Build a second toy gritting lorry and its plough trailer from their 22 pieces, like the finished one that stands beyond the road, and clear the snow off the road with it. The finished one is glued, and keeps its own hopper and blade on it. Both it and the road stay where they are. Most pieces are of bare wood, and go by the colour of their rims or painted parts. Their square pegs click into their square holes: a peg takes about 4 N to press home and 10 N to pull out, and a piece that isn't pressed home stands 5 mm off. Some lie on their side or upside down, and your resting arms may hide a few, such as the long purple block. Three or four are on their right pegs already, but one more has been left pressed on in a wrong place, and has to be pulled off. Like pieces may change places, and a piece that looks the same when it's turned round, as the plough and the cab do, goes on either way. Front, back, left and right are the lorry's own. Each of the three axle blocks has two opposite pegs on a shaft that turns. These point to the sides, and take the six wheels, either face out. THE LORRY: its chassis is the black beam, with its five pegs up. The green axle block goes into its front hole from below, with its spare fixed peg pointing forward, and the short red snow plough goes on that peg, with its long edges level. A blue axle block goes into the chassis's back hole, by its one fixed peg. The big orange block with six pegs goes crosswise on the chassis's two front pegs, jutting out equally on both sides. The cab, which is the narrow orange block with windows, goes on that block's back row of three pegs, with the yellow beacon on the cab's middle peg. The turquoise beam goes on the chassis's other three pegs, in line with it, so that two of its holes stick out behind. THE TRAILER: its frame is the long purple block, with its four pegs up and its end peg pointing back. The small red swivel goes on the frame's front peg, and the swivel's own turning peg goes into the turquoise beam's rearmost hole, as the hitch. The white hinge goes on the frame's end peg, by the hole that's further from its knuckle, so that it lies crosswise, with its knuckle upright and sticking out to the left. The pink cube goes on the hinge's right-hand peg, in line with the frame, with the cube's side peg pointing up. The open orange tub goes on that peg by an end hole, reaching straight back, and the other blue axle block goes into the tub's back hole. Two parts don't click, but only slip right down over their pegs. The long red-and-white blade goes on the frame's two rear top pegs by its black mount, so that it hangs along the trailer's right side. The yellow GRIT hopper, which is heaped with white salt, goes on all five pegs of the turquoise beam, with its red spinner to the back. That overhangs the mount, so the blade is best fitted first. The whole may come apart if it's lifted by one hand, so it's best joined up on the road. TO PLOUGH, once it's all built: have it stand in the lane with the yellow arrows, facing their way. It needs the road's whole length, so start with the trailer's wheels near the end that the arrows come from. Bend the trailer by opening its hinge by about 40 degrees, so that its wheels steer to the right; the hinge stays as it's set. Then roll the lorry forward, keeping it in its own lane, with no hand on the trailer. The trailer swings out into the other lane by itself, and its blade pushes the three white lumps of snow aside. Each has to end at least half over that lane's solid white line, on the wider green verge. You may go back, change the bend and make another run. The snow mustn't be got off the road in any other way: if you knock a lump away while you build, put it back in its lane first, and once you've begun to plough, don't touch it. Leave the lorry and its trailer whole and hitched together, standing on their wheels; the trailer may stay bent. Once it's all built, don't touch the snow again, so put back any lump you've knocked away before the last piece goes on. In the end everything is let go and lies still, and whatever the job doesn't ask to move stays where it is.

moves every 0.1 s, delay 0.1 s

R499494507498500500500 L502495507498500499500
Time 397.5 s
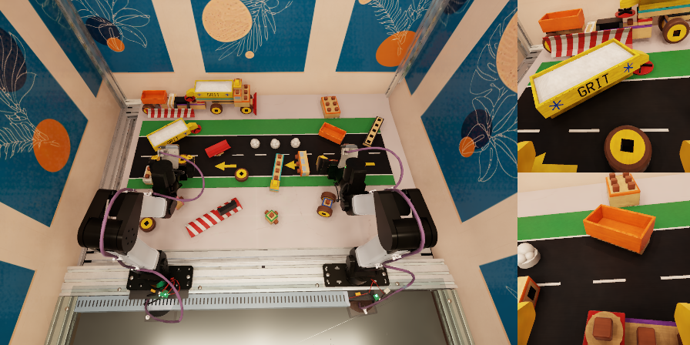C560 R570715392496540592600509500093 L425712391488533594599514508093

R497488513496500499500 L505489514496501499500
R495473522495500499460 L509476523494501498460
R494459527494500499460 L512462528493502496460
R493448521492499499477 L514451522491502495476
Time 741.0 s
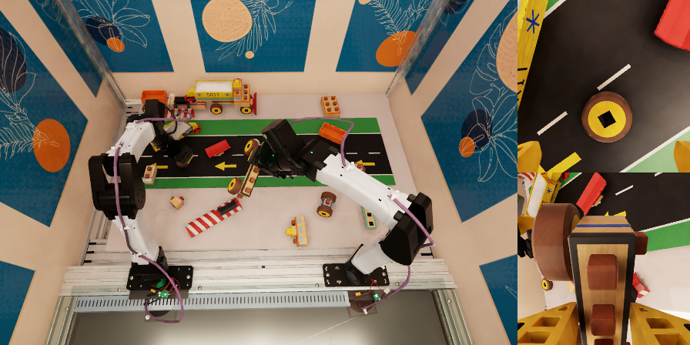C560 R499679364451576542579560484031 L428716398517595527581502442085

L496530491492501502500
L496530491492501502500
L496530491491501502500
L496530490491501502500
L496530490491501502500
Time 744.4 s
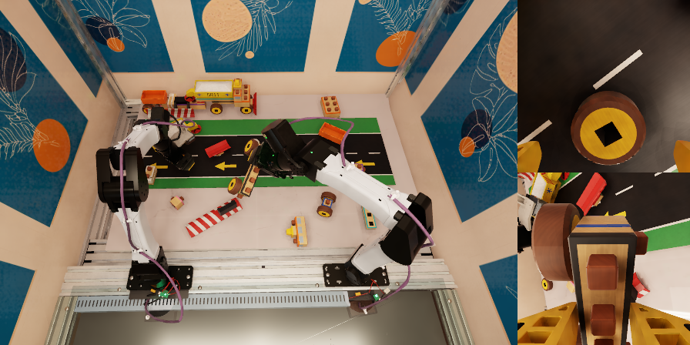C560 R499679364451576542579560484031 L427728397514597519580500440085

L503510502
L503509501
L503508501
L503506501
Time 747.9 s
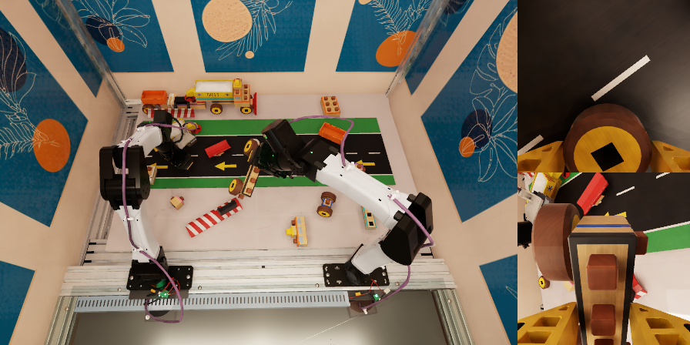C560 R499679364451576542582557492031 L427731398514597519581500441051

R498502498515477489490
R498502498515476489490
R498502498515476489490
R498503498516476490490
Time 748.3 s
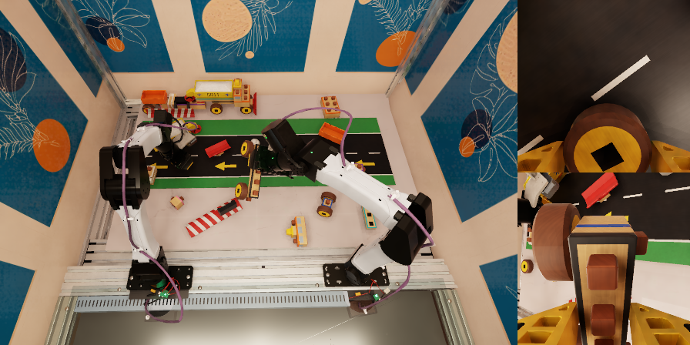C560 R499679363450576541586548516031 L427731398514597519581500441051

R498503498516476490490 L500490500
R498503498516476490490 L501481500
R498503498516476490490 L507468497500502498490
R498504498517476490490 L513456495500503495490
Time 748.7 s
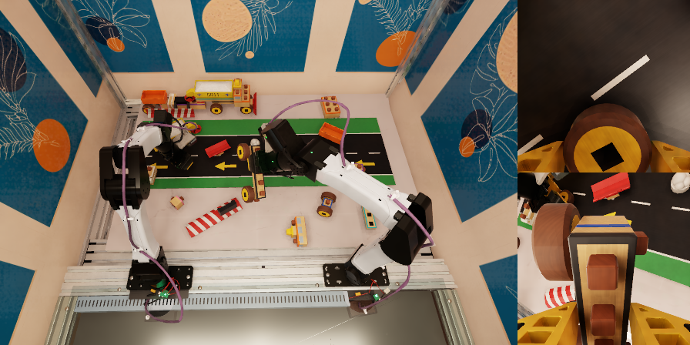C560 R498679363449576540584536540031 L427731397514597518581499441051

R498504498516478491490 L522449489501505491490
R498504499514480492490 L531444484501507487490
R498502498513482494490 L538442480502508484490
R498501499512482494490 L541440479503509482490
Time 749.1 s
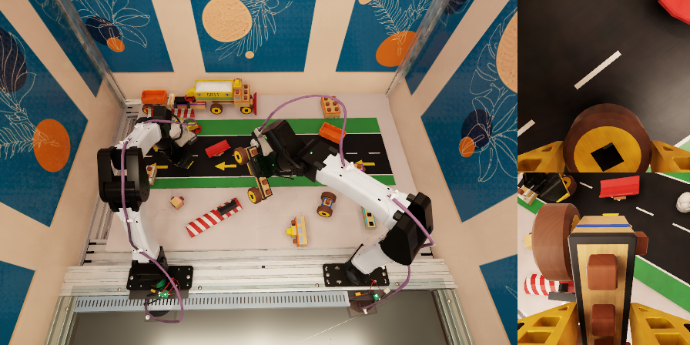C560 R498680362448576540578522559031 L432723394520597514579493439051

R498502499512483494490 L541442477503509481490
R498502498512483494490 L541442475502510481490
R498502498510487496490 L532452480502508485490
R498502498510487497490 L531452478502508484490
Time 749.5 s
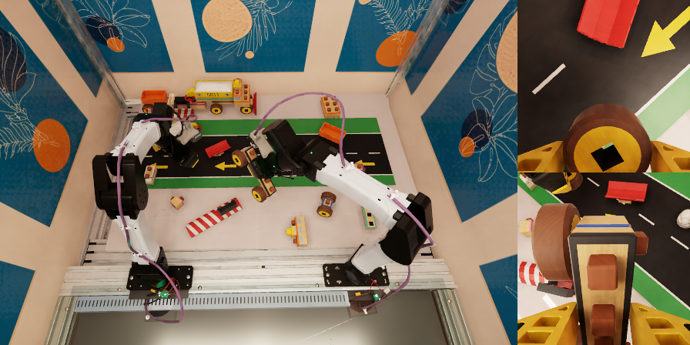C560 R498680362448576539570512571031 L441714388533594512574482435051

R498502498510486496490 L532450476502508483490
R498501497511485496490 L536444472502509482490
R498499498509488497490 L531450477503508485490
R498500498509487497490 L530449475503508484490
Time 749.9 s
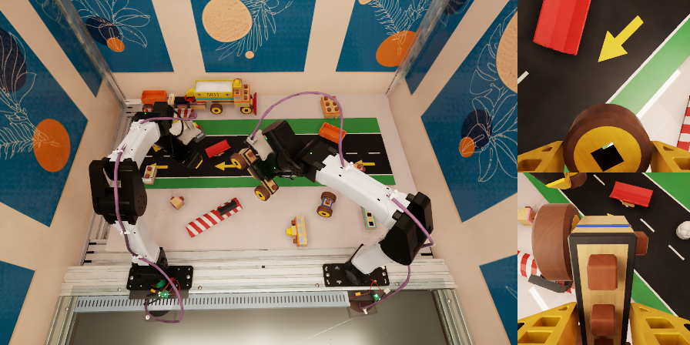C560 R498680362447576539562503578031 L447707382543590508568473432051

R498500498510486497490 L530448472502508483490
R498500498511485496490 L533443468502509481490
R499500498509488497490 L528449473503508484490
R499501497509488497490 L528448472503507483490
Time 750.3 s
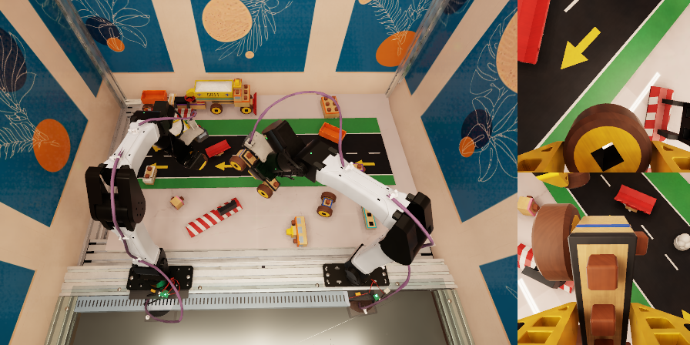C560 R497680362446575538553495585031 L453699376552585504562465430051

R499501497510487497490 L528447469502507482490
R499501497511485496490 L530443464502508481490
R499500497509488498490 L525450470502507484490
R498498498510487498490 L524449468502507483490
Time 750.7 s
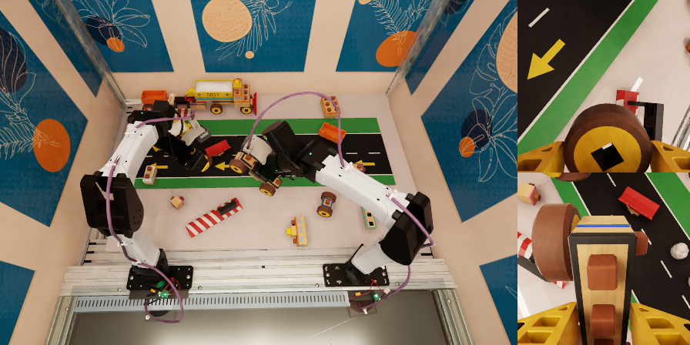C560 R497681362446575537543487589031 L459691370561579501555458428051

R498499498511486497490 L524448465501507482490
R499499497512485496490 L526445462502508481490
R499499497514482495490 L527441458502508480490
R499500496515481495490 L526442458501508480490
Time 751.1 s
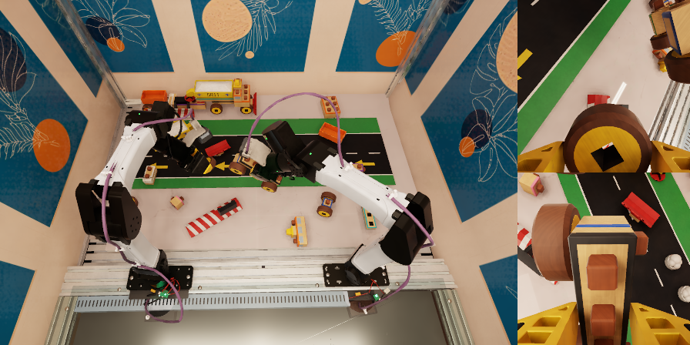C560 R497681362445575537532477592031 L463683363569572497547452426051

R498499496512484496490 L520451465501506482490
R499498496513483496490 L520460470501505484490
R498496497515481496490 L521466474502505486490
R498496496517478495490 L521474477501504488490
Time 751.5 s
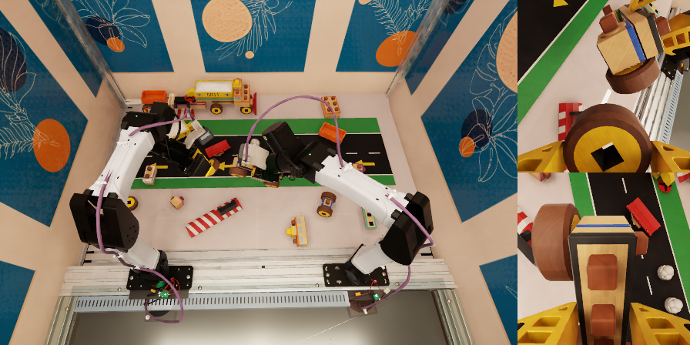C560 R497682362445575536515466593031 L468677357575566494539448425051

R498497496518477494490 L520481481501502490490
R499497496518477494490 L515485487501501491490
R498497496519476494490 L512484491502501492490
R499497495519476494490 L510481493503500492490
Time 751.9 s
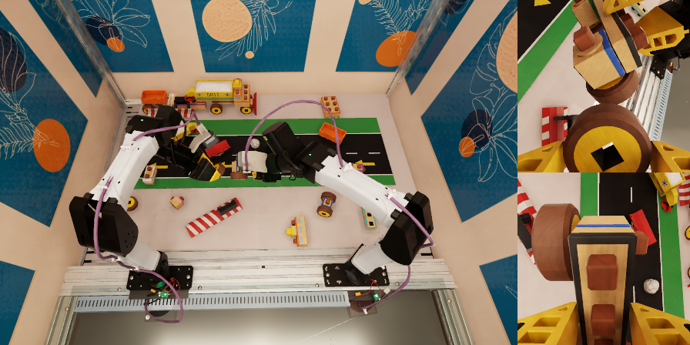C560 R496682362443574535494453588031 L471677354576564491537445425051

R498497495519476494490 L509481492503501492490
R499496495519476494490 L508481491503501492490
R499495495520477494490 L507481491503501492490
R499495495520477494490 L507481491503501492490
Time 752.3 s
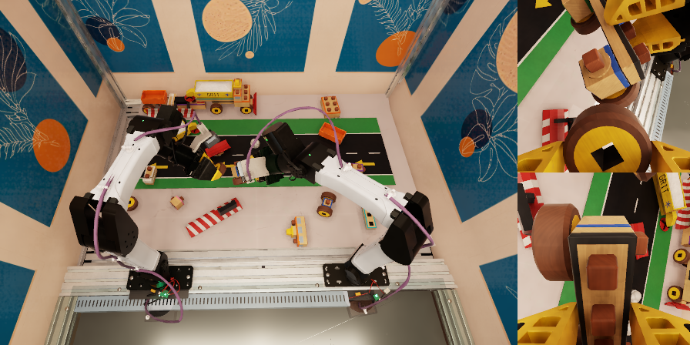C560 R496682362442574534472442576031 L472678354576564491538445426051

R499495494520476494490 L507480490503501492490
R498494494520476495490 L507480490503501492490
R498494494520476495490 L507480490503502492490
R499494494520476495490 L507479490503502492490
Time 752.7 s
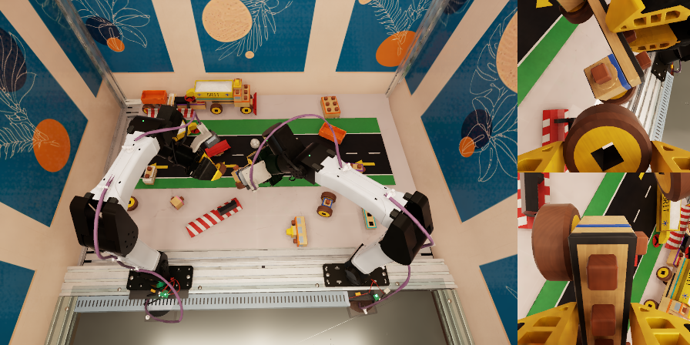C560 R495683361441574534452435559031 L472678355576564491538445426051

R499494494520476495490 L507479490503502492490
R498493494519477495490 L507479490503502492490
R498492494518479496490 L507479490504502492490
R496489495514484498490 L507479490504502492490
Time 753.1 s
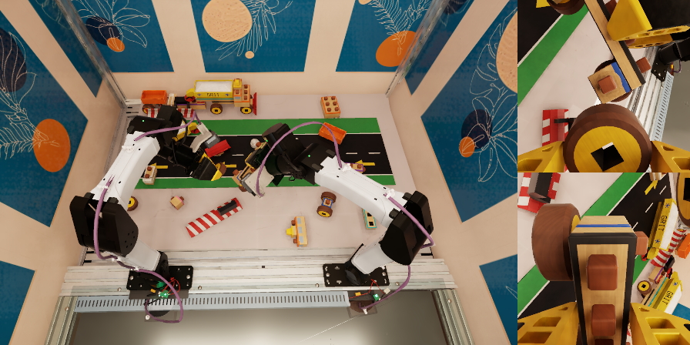C560 R495683361440573533437432537031 L472678355576564491538445426051

R495487496510489500490 L507479490504502492490
R493485497507493502490 L507479490503502492490
R493485498505495503490 L507479490503502492490
R494485499504496503490 L506482491503501493490
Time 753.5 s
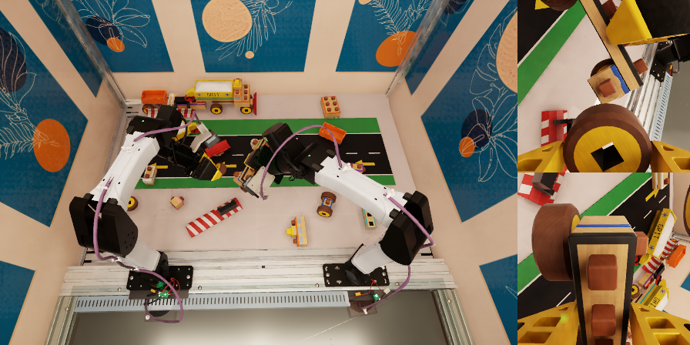C560 R494682361439572533434431529031 L472676354577563492537445425051

R494488498503496502490 L505484493502501494490
R495491497502497502490 L505486493502501494490
R495494496501497501490 L505486493502501494490
R496497496501497501490 L505486493502501494490
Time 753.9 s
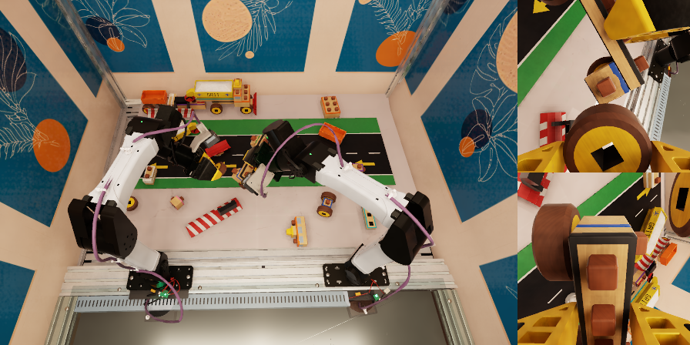C560 R494679362438571534435429528031 L472676354578563492537445425051

R496497496501497501490 L505486493502501494490
R497498495501497501490 L505487493502501494490
R497498495501497501490 L505487493502501495490
R496498495501497501490 L504489495501501496490
R497498495501497501490 L503491496501501496490
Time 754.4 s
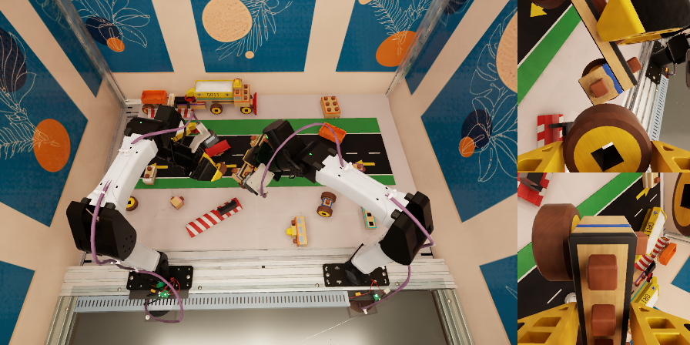C560 R494679362438571534435429528031 L473675353579561492535445424051

R497498496501497501490 L503492497501501496490
R496498495501497501490 L503492497501501497490
R496498495501497501490 L503492497501501497490
R497498496501497501490 L503492497501501497490
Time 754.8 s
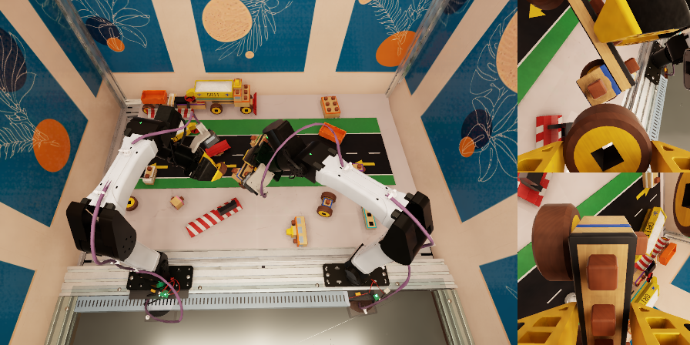C560 R494679362438571534435429528031 L473674353579561492535445424051

R497498495501497501490 L502492497501501497490
R496498495501497501490 L502492497501501497490
R497498496501497501490 L503492497501501497490
R496498495501497501490 L503492497501501497490
R497498495501497501490 L503492497501501497490
R497498496501497501490 L502492497501501497490
R496498495501497501490 L503492497501501497490
R496498495501497501490 L503492497501501497490
R497498495501497501490 L503492497501501497490
R497498496501497501490 L502492497501501497490
R497498496501497501490 L502492497501501497490
R496498495501497501490 L502493497
R496498495501497501490 L502493498
R497498495501497501490 L502493498
R497498495501497501490 L506496503499502498490
R497498495501497501490 L510499507497503499490
R496498495501497501490 L511500509496503499490
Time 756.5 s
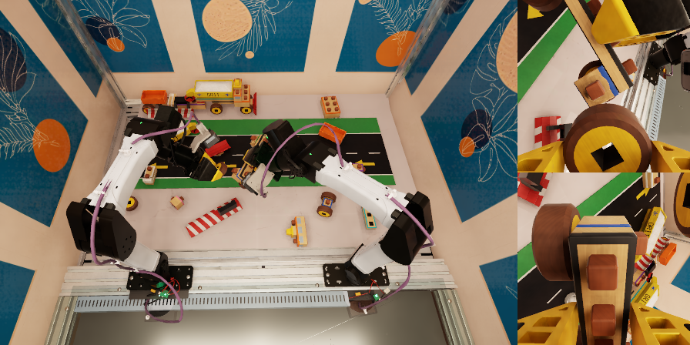C560 R494679362438571534435429528031 L474674353579560491534444424051

R497498495501497501490 L511501511496502499490
R497498496501497501490 L510501510497501499490
R497498496501497501490 L508498508
R497498496 L508498509
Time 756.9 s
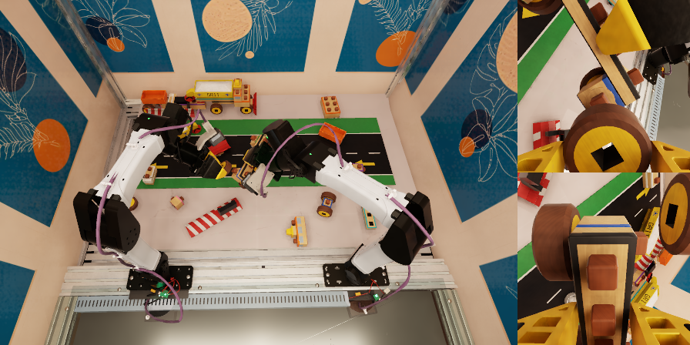C560 R494679362438571534435429527031 L476676355579560487532442425051

R497498496 L508498510
R497498496 L510499512
R497498496 L508499511
R497499497 L508499509
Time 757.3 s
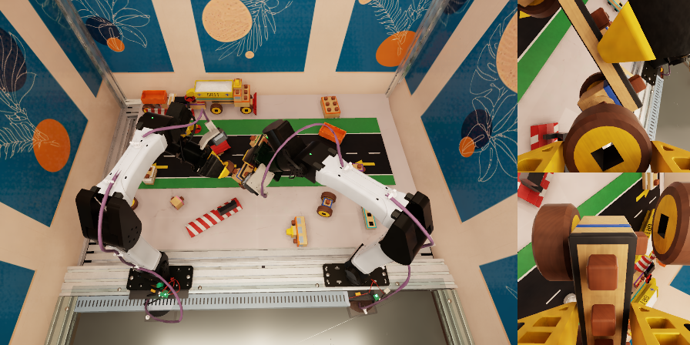C560 R493679362437570534434429526031 L478676355579560487532442426051

R498499498 L507500507
R499499499 L506500506
L504500506
L503500505
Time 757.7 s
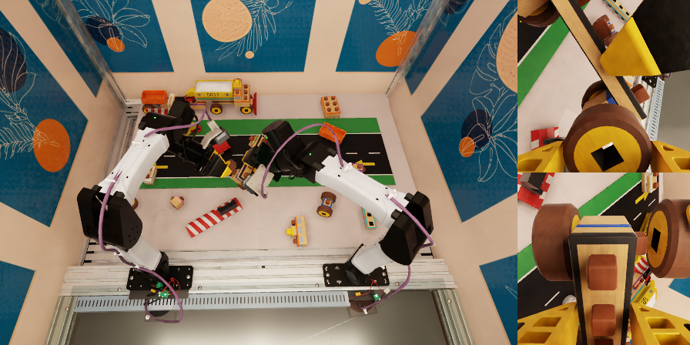C560 R493679361437570533434429526031 L479676356579560487532442425051

L503500505
L503501505
L503501504
L503501504
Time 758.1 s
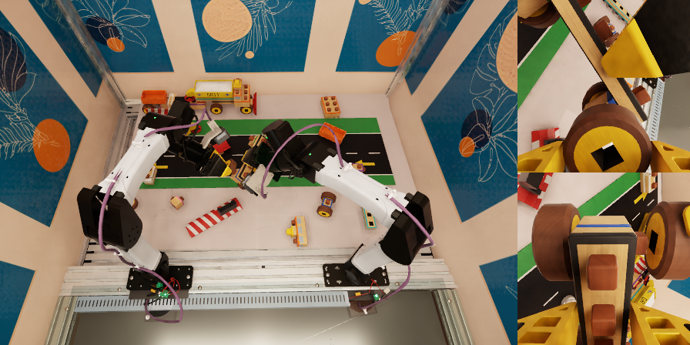C560 R493679361437570533435429525031 L479676356579560488532442425051

L502501504
L502501504
L502501504
L502501504
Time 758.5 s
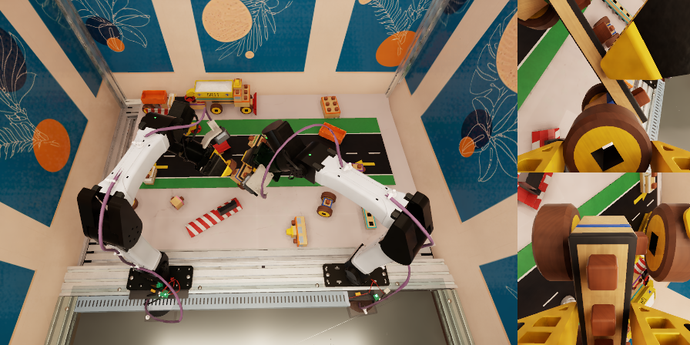C560 R493679361437570533435429525031 L479676356579560488532442425051

L502501504
L502501504
L502499503
L502497502
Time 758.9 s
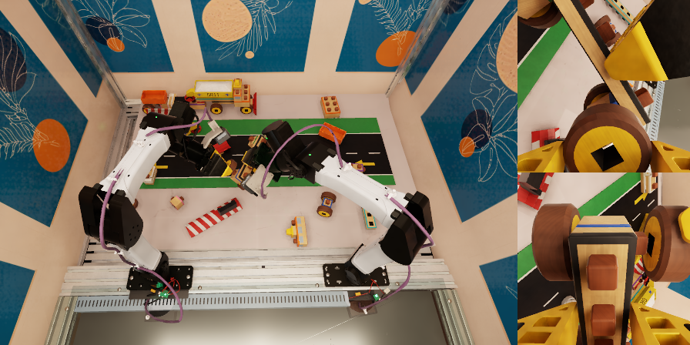C560 R493679361437570533434429525031 L479677357579560487532441426051

R500498499 L501496502
L501496502
L501496501
L501496501
L501496501
L501496501
L501496501
L501497501
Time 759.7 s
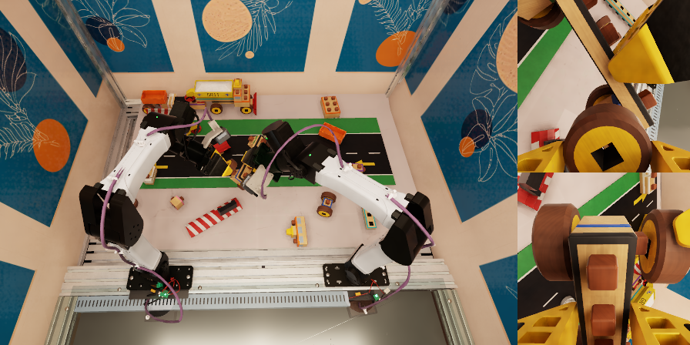C560 R493679361436570533435429525031 L480677357579560487532441426051

L501498501
hold
hold
L500500497501498500490
L500501495502497500490
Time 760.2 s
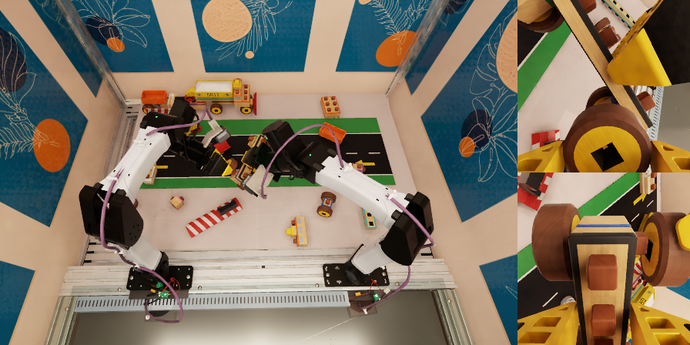C560 R493679361436570533435429525031 L480677358579559487532441426051

L499501493502497500490
L497500491502498500490
L497498493
L497500494
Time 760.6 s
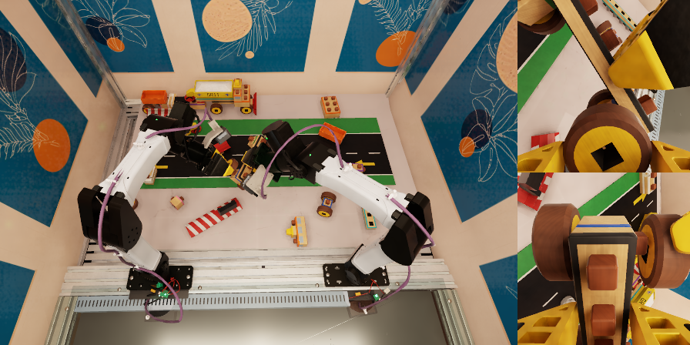C560 R493679361436570533435429525031 L480677357580559490533442426051

L497501493
L497501493
L497501493
L497501492
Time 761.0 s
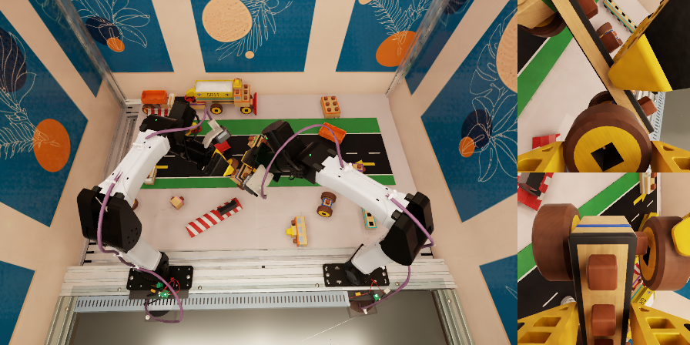C560 R493679361436570533435429525031 L480677358580559490533442426051

L497501492
L497501492
L497500492
L497500492
L497500494
L497501495
L497501495
